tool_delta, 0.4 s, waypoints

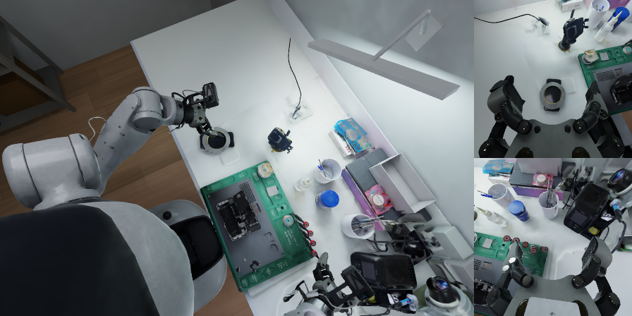R 299 717 -134, 67 58 47, 57 0 -82, 121. L -58 712 343, 79 59 15, 20 -2 -98, 121. Camera 911, 0 96 28, 100 0 0

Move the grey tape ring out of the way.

R496496498501488500474 L498501500501488498480
